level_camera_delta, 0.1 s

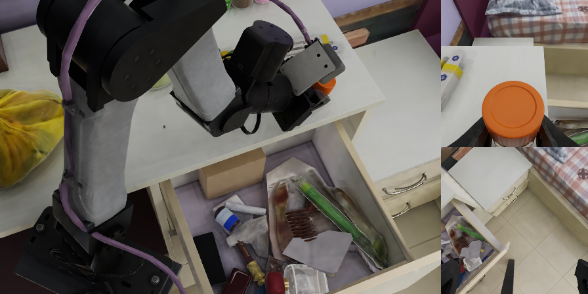R 415 401 255, 19 88 44, 91 1 -41, 90. L 159 675 462, 74 54 39, 43 6 -90, 33. Camera 716, 1 88 47, 100 -1 0

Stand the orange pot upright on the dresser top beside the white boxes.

R500500500 L508494524504492484495
